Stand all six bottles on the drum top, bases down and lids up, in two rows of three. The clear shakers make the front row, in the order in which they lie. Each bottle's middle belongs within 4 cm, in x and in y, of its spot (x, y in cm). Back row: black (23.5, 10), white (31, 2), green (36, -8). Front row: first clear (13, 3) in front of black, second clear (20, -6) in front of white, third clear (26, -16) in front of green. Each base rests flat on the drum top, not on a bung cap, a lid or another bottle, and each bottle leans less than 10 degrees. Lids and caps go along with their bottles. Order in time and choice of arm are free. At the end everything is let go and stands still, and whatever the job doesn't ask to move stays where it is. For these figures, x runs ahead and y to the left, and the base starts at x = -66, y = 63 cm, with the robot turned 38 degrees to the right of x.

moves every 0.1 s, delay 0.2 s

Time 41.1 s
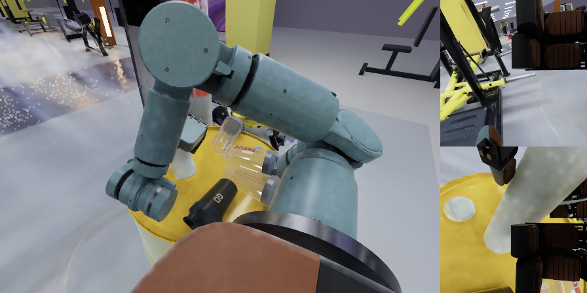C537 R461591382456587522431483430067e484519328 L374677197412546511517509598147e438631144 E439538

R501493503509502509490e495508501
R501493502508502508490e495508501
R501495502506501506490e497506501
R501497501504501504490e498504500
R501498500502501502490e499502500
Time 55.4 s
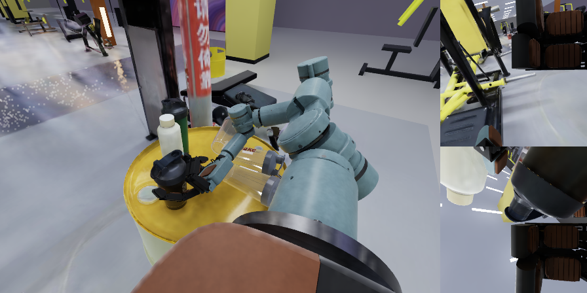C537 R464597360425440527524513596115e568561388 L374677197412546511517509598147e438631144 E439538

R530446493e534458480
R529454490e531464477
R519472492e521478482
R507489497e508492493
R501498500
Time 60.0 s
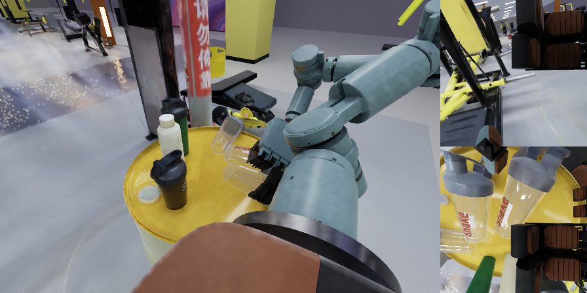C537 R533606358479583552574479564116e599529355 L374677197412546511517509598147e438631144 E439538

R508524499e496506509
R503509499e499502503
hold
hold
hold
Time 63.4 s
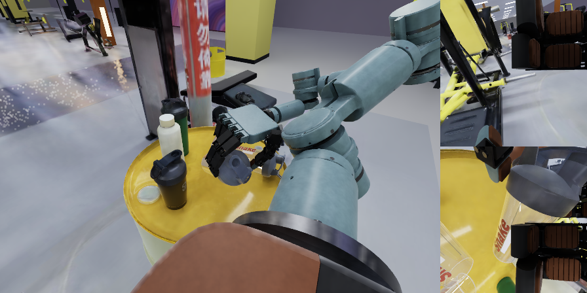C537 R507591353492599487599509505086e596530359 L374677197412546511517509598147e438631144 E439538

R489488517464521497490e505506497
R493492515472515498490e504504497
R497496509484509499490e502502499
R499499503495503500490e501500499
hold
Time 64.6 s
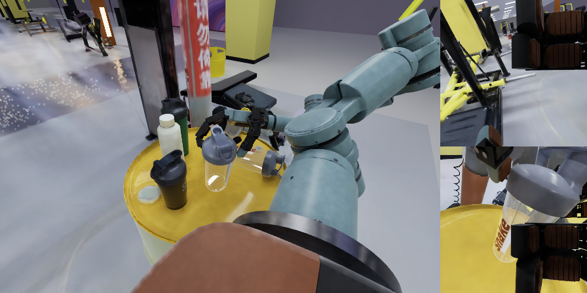C537 R500587360480565426591484462086e598534358 L374677197412546511517509598147e438631144 E439538

R501502498
hold
hold
hold
R500500500499500500540
R500501500499500500540
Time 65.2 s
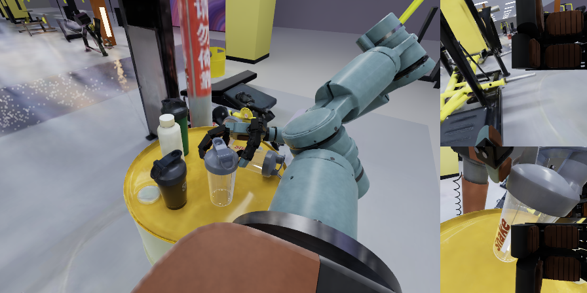C537 R502593358481557420588475461086e594533363 L374677197412546511517509598147e438631144 E439538

R500501500500500500540
R500500500500500500517
R500500500500500500508
hold
hold
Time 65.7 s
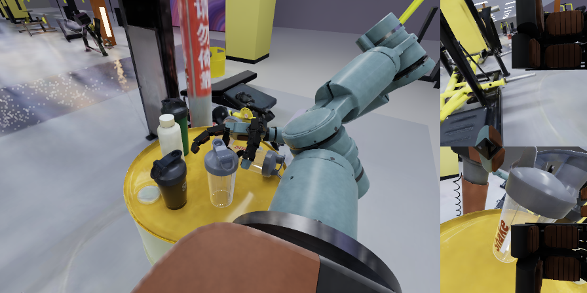C537 R502593358481556419588474461128e594533363 L374677197412546511517509598147e438631144 E439538

hold
R506497512505502500500e503497494
R523490540517506501500e510490479
R547478566530511500500e517486462
R568465574537515498500e520485448
R580458564536516495500e518489445
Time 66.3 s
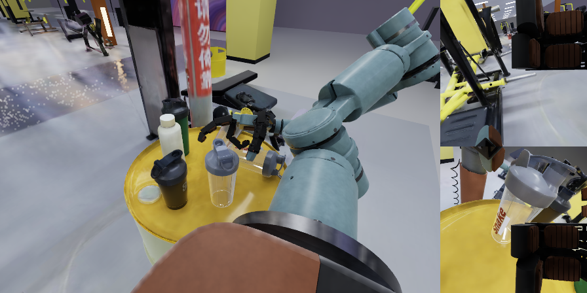C537 R509590370476569432586483452129e597531357 L374677197412546511517509598147e438631144 E439538

R576461543529514494500e512493452
R551474522518509496500e506497469
R520489507506504498500e502499487
R503498501
hold
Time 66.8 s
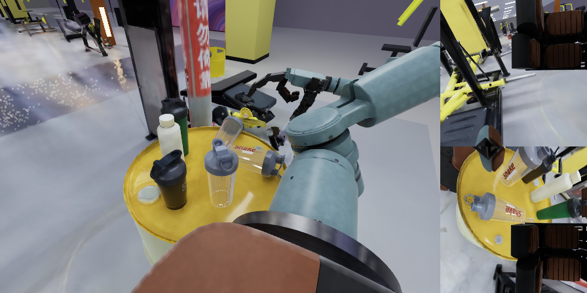C537 R542573395472594480573508432129e604526335 L374677197412546511517509598147e438631144 E439538

hold
hold
R499501499502498499500e500501502
R495507496508492496500e500503508
R491514492515484493500e500507516
R489518489520478492500e499510523
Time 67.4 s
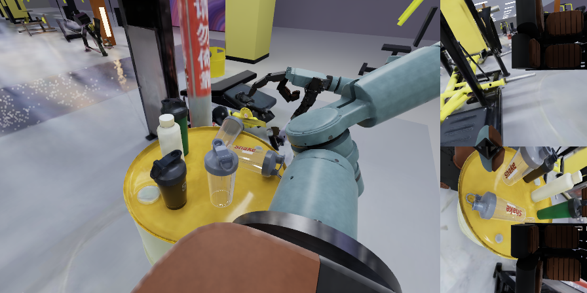C537 R542573394474595483575508434129e604526336 L374677197412546511517509598147e438631144 E439538

R489522490525473492500e497512528
R490524492529468492500e495515532
R492524494531466494500e493516534
R493522498532465497500e490516534
R494519502530464500500e487517535
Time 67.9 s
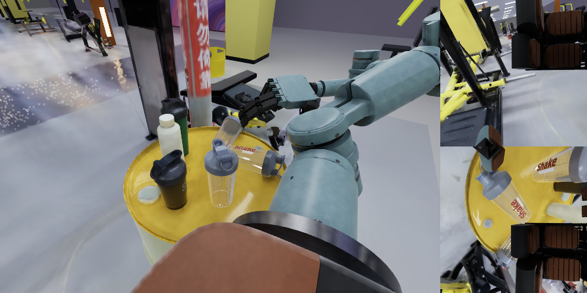C537 R537585389488597522598515486129e602532349 L374677197412546511517509598147e438631144 E439538

R495516504527465502500e485517534
R495513506523468503500e484515529
R495509507519473503500e484512525
R495506506515478503500e487510519
R497504504510483503500e489508514
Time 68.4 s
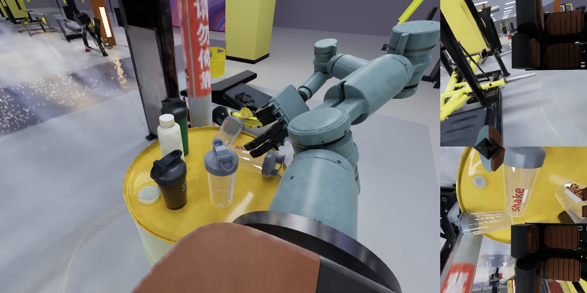C537 R534594390459574553583506556129e595541366 L374677197412546511517509598147e438631144 E439538

R498502503506490502500e493504508
R499501501502497500500e498501503
hold
hold
hold
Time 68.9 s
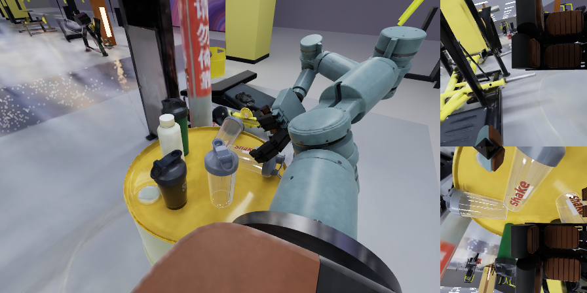C537 R533596392445565553569500572129e591544372 L374677197412546511517509598147e438631144 E439538

hold
R500503500e500500500
R500511501500500502500e499502501
R502522501501500502500e499504502
R505530499501499502500e498505502
R508533497501498502500e497505503
R511534496502498500500e497505503
R512531495502497500500e498504503
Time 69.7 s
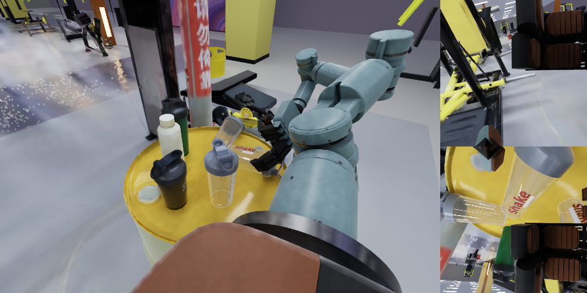C537 R535606392441561553567501574129e590545373 L374677197412546511517509598147e438631144 E439538

R511524495502497500500e498503503
R507514496e499501501
R503505498e500500500
hold
hold
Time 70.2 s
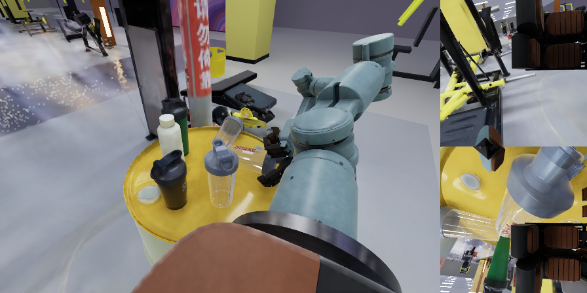C537 R540619390439559553564499577129e589547374 L374677197412546511517509598147e438631144 E439538

hold
hold
R500500500500500500460
R500500500500500500460
R500499500500500500460
R500499500500500500460
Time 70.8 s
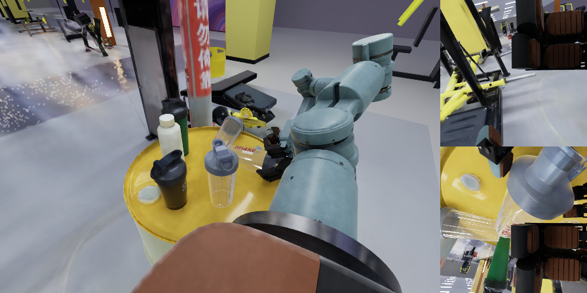C537 R540619390439559553564499576091e589547374 L374677197412546511517509598147e438631144 E439538

R500500500500500500460
R500500500500500500460
R500500500500500500460
R500494500
R500488501
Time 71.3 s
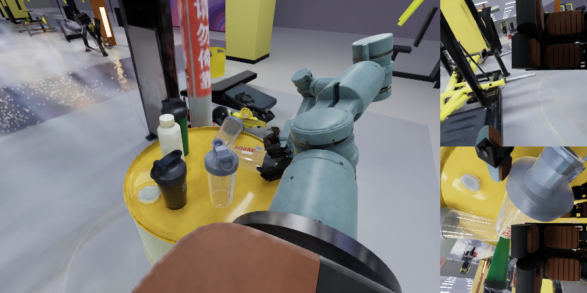C537 R540619390439559553564499576086e589547374 L374677197412546511517509598147e438631144 E439538

R499487501
R499487501
R499487501
R499487501
R499487500
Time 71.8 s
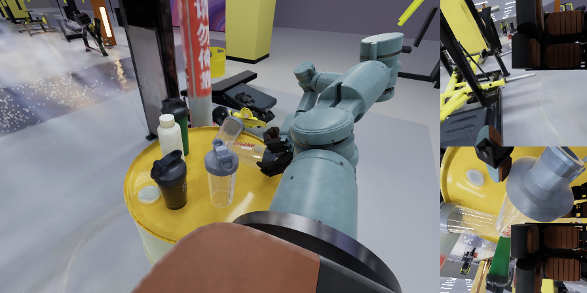C537 R540613390440560553565498576085e591547372 L374677197412546511517509598147e438631144 E439538

R499487500
R499493501
hold
hold
hold
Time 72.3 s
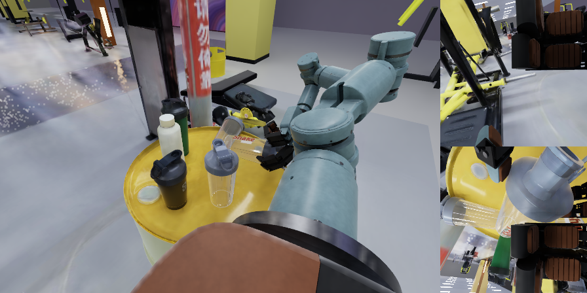C537 R539608391439559553565498576085e592546371 L374677197412546511517509598147e438631144 E439538

R500494501500501500490e502497498
R500480505501505500490e506491492
R500464508503508499490e509484485
R500456508505509498490e510479482
R501459505505507498490e507479483
R502472501503504498490e503485489
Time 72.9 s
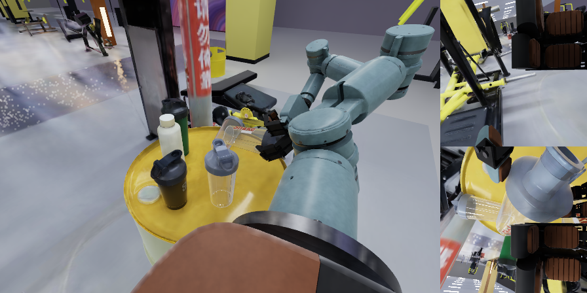C537 R539597393445559559571496570085e594542368 L374677197412546511517509598147e438631144 E439538

R501489500e501494496
hold
hold
hold
hold
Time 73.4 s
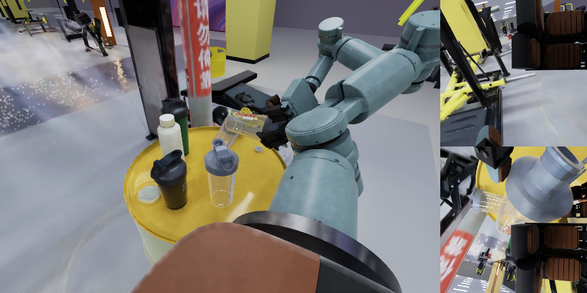C537 R539587393449558564575492566085e596536363 L374677197412546511517509598147e438631144 E439538

R498500500e500499500
R494499500497504500490e500497499
R489497500494509499490e500494497
R483495499492513499490e500492495
R479493498489516499490e500489494
R477491497485518498490e498487494
R475490496481521498490e497485493
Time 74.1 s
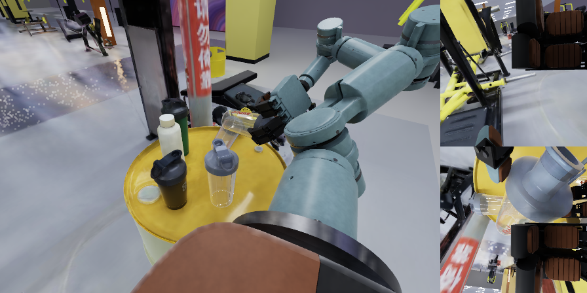C537 R532585393461565565584497554085e596533361 L374677197412546511517509598147e438631144 E439538

R473489495478523498490e496483492
R472488494475524498490e495482492
R472488495473525498490e494482492
R473488496471525497490e493482492
R475488496470524498490e491482493
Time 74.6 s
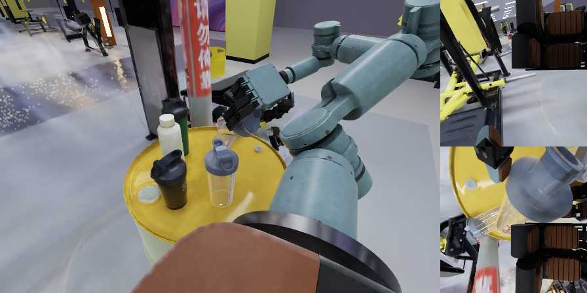C537 R517579391489590542599507510085e594525358 L374677197412546511517509598147e438631144 E439538

R477489498470524499490e491482493
R480491501470523498490e490484494
R482493502473521499490e491486495
R485495503477518500490e491488496
R489497504481515500490e492490497
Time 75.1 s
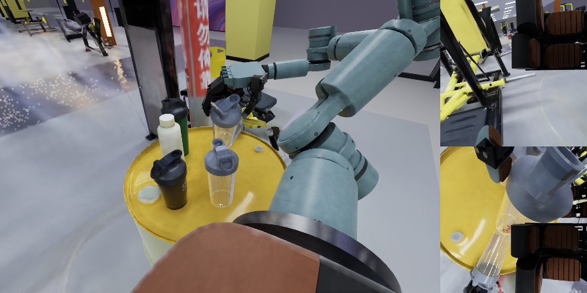C537 R504573390500599486592495462085e590516354 L374677197412546511517509598147e438631144 E439538

R493498504486511499490e494493498
R497499502492506499490e497496499
Re499499500
hold
hold
